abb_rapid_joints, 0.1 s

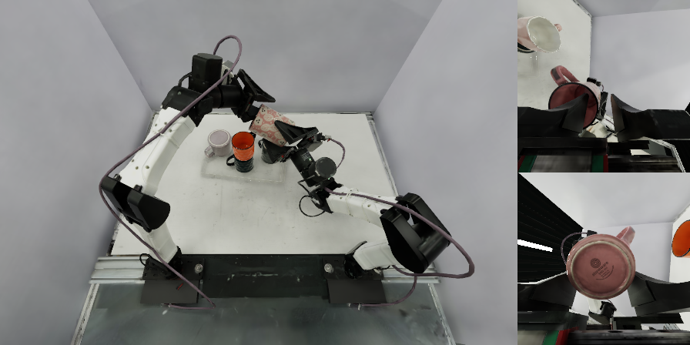R joints 35 84 36 65 3 102, 336 -32 340, 80 52 31, 14 34 -93, 83. L joints -26 105 119 -41 29 -68, 390 -8 400, 48 -77 -41, 9 -42 90, 45. Camera -112 12 858, 51 0 -86, 0 -100 0
T_ROB_R: MoveAbsJ [34.8,84.2,36.3,65.4,2.5,101.6], vmax, fine, tool0;
T_ROB_R: g_MoveTo 83.3;
T_ROB_L: MoveAbsJ [-26.3,105.0,118.6,-41.5,29.3,-67.9], vmax, fine, tool0;
T_ROB_L: g_MoveTo 45.4;

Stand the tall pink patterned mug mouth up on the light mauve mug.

T_ROB_R: g_MoveTo 64.6;
T_ROB_L: MoveAbsJ [-26.2,105.7,118.9,-41.6,29.6,-67.8], vmax, fine, tool0;
T_ROB_L: g_MoveTo 46.5;
